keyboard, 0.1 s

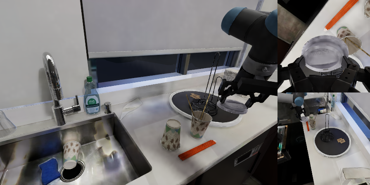R 368 229 443, 12 92 36, -93 -2 37, 70. Camera 457, 1 41 91, 100 -3 0

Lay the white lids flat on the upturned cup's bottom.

> a35 f9 w6 q5 x40
